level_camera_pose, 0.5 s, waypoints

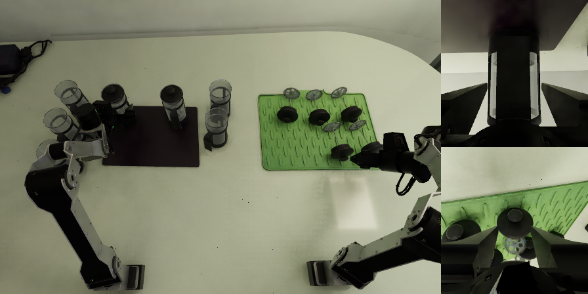R 410 773 320, -35 84 41, -93 -35 -8, 47. L -354 794 532, 8 42 90, -100 0 9, 82. Camera 867, -1 91 42, 100 1 0
R603693330465584541407465492047 L411698383508542590400500509082

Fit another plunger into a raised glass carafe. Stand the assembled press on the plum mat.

R603693330465584541407465492048 L409687358497543590400496499082
